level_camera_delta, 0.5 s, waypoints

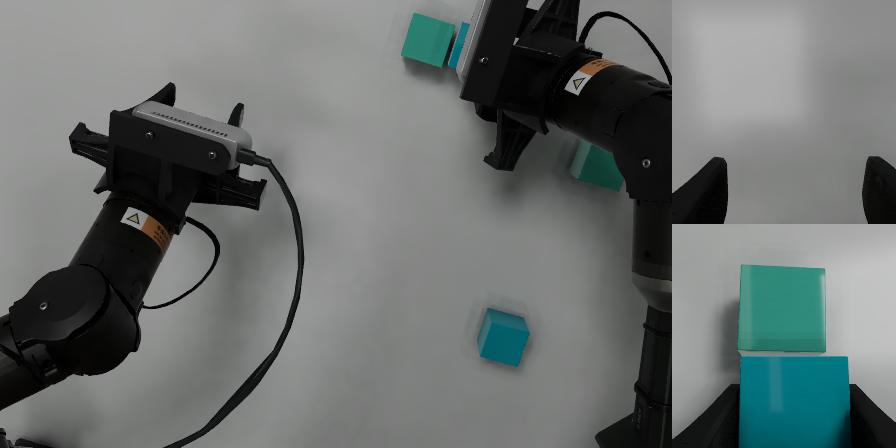R 130 512 340, -39 61 69, 25 -65 72, 40. L -120 524 288, 25 32 91, 96 7 -29, 58. Camera 930, 0 95 33, 100 0 0

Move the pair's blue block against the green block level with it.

R498503503499501500460 L501501500499501500500
